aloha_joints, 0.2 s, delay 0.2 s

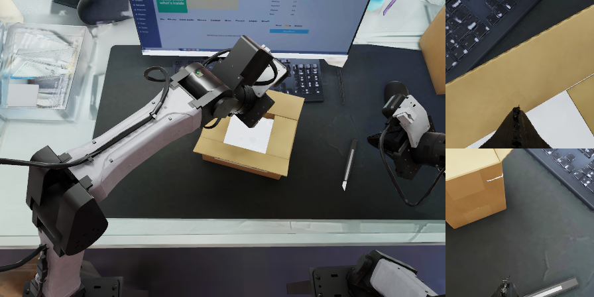R joints -28 68 63 -70 -43 -69, 251 -311 211, 49 51 -71, 72 -69 0, 0. L joints -48 121 112 -45 0 1, 367 -100 176, 39 -45 -81, -76 -65 -1, 0. Camera -5 -3 813, 39 -3 -92, -5 -100 1
[-0.841, 2.110, 1.958, -0.786, 0.008, 0.022, 0.00, -0.496, 1.189, 1.092, -1.220, -0.749, -1.207, 0.00]

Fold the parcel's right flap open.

[-0.824, 2.099, 1.970, -0.888, 0.323, 0.489, 0.00, -0.496, 1.189, 1.091, -1.220, -0.749, -1.207, 0.00]
